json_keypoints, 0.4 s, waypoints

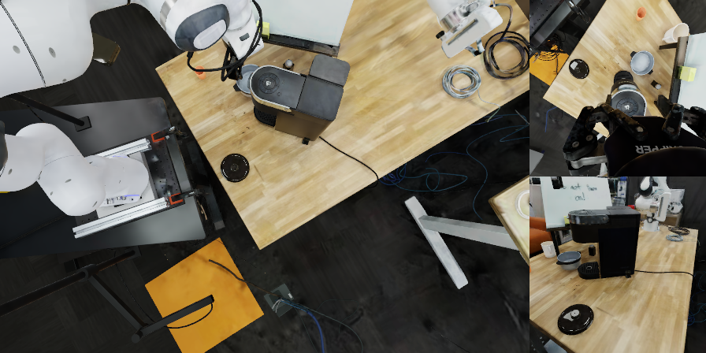R 521 156 391, 4 -2 -100, 58 81 0, 88. Camera 457 -221 1126, 2 7 -100, 95 -32 0
{"arm": {"points": [516.1, 158.5, 511.0, 489.1, 112.0, 391.0, 552.0, 199.3, 391.2]}}

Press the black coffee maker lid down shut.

{"arm": {"points": [514.3, 157.2, 510.4, 488.0, 109.7, 390.5, 550.7, 197.6, 390.6]}}
